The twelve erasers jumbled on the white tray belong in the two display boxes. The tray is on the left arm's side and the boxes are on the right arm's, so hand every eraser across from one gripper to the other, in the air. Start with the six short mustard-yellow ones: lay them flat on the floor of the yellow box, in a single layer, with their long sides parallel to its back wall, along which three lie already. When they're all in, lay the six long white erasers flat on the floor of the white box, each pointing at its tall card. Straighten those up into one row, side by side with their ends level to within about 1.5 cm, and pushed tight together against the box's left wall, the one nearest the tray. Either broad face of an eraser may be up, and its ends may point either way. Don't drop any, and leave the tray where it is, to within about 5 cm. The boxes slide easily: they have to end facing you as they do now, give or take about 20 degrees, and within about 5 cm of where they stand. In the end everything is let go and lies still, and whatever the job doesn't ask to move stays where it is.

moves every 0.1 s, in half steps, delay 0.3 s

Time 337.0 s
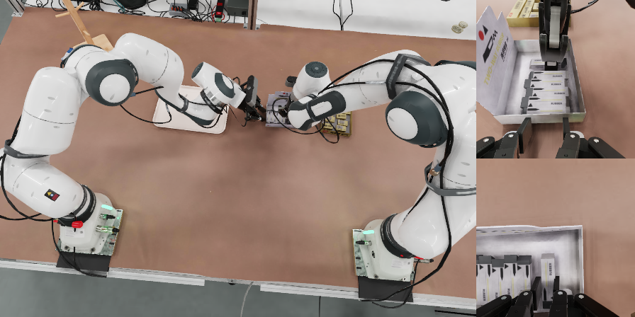C566 R556770412499599510599502489019e599622332 L529768415570571491488499401040e413647368

R504476500
R504474500
R506472499497500506500
R510472497495500512500
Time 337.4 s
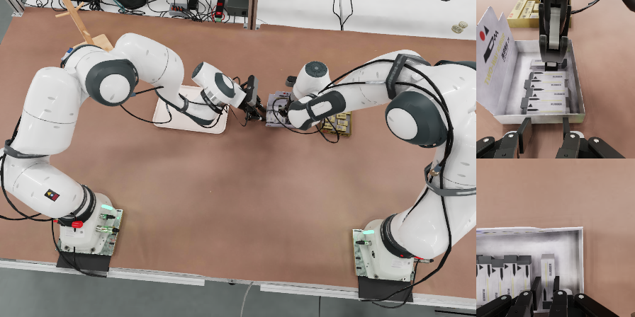C566 R556770412499599510599502489019e599622332 L529767415570571491489499401040e413647368

R512476497492498527500
R514478497492496539500
R510480497494494545514
R508480499498496548514
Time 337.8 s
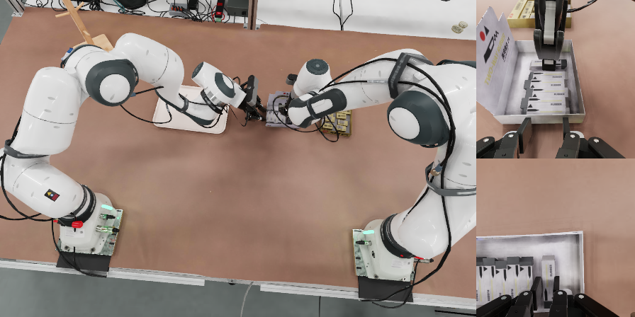C566 R556768413495600508599506488019e603621333 L529767415570571491489499401040e413647368

R506484495501496534514
R505490493504498518500
R503496494505498508500
R497500490504498504500
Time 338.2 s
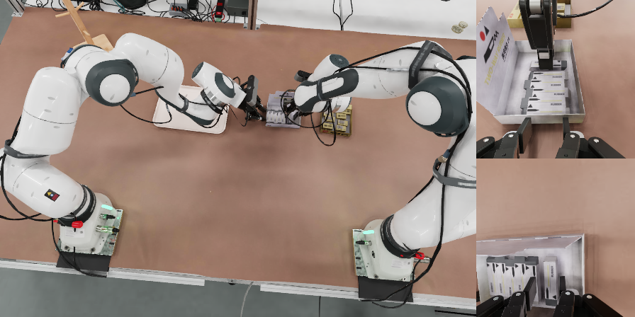C566 R556766413473596503595527488033e611621337 L529767415570571491489499401040e413647368

R497500490504498504500
R501500494506500503500
R506500495
R508500497
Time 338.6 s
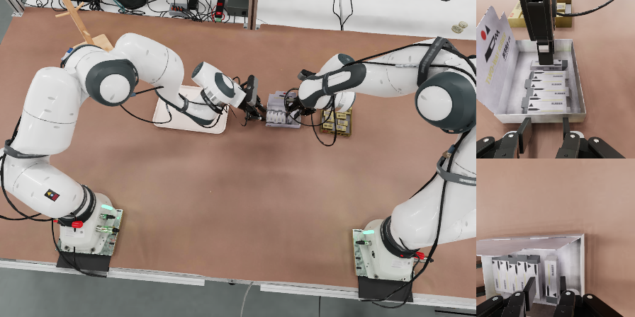C566 R556765413471596503595530489034e615620338 L529768415570571492489499401040e413647368

R508498499
R504496502
R500494502
R498494500
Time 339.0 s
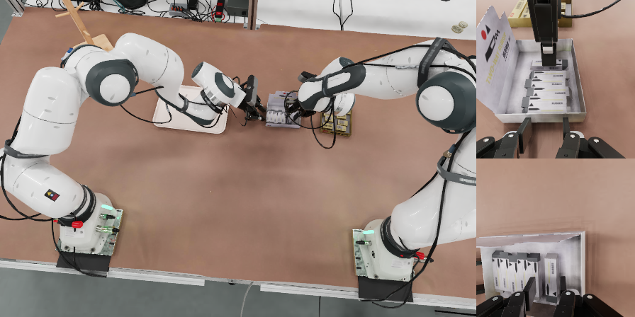C566 R556766412470595505595531489034e615620338 L529768415570571492489499401040e413647368

R498496498
R498496500
R500496500
R500496500
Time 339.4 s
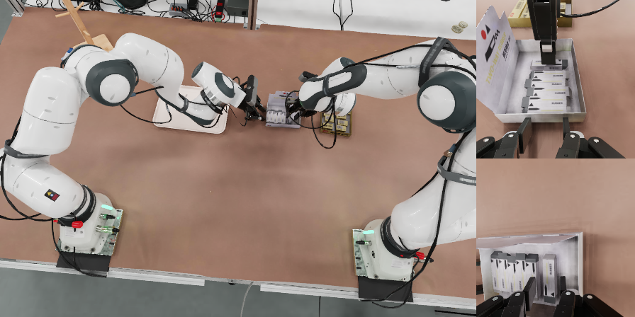C566 R556766413469595505594531489034e616620338 L529768415570571492489499401040e413647368

R500496500
hold
hold
hold
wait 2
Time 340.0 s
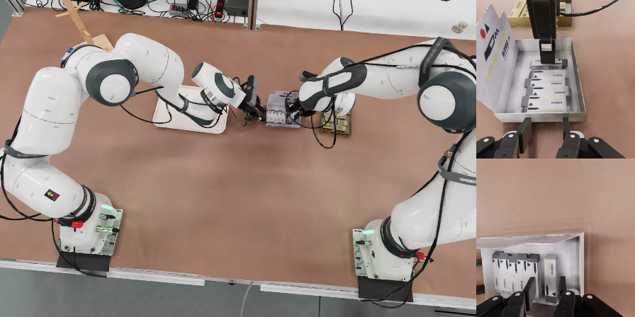C566 R556765413469595506594531489034e616620338 L529768415570571492489499401040e413647368

hold
R500506498
R498510498
R498514498
R496516500
R490516501
R482516504
R476514506
R475514508
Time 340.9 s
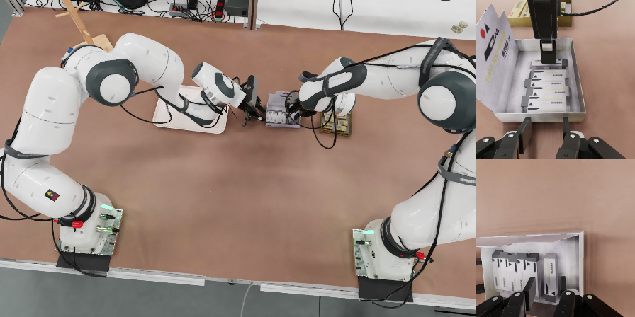C566 R556766412470595505595531489034e616620337 L529768415570571492489499401040e413647368

R477514512
R477514516
R476514520
R478514522
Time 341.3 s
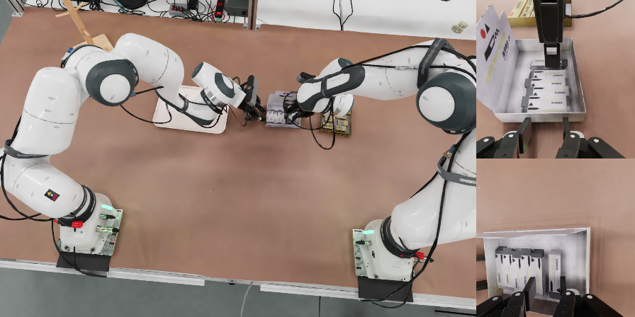C566 R554766411469595505595531491034e615620337 L529768415570571492489499401040e413647368

R482516522
R486516521
R490518521
R490518521
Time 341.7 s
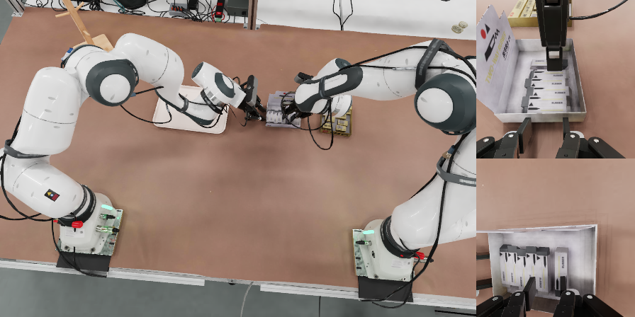C566 R552765411469595505595531491034e614620337 L529768415570571492489499401040e413647368

R490518521
R490518519
R493516515
R497512510
